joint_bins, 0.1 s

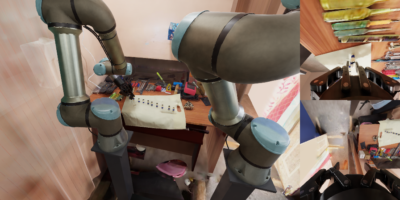R joints 45 -126 110 -95 -71 -40, 374 -376 432, 46 0 -89, 2 100 1, 88. L joints 100 -73 128 -132 -128 113, 389 344 36, -8 -64 -77, 99 -14 1, 24. Camera -434 2 600, 80 20 -56, 24 -97 -1

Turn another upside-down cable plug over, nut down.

128 128 128 128 128 128 255 128 128 128 128 128 128 0
